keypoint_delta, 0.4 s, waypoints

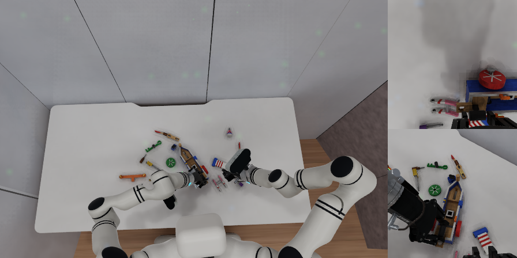R 131 1179 259, -40 86 32, 65 3 76, 18. L 36 1269 245, 45 86 23, -55 7 83, 34. Camera 1350, 0 94 34, 100 0 0

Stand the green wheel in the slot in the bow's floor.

R502511525438451483438487451 L482478500496503499497503500
